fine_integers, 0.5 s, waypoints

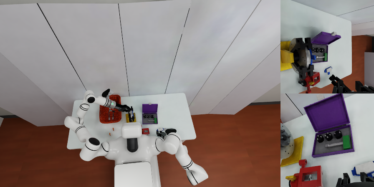R 187 -232 60, 60 29 -75, 3 -94 -34, 29. L 303 31 339, -1 -70 -71, -1 -71 70, 30. Camera -178 -34 1420, 50 -3 -87, -7 -100 0
18680,-23180,6044,-26571,1154,-8933,2866,30265,3077,33912,23641,-165,-95,2988

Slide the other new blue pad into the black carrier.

16138,-26431,5164,-28577,-2329,-11298,3016,30265,3077,33912,23641,-165,-95,3036
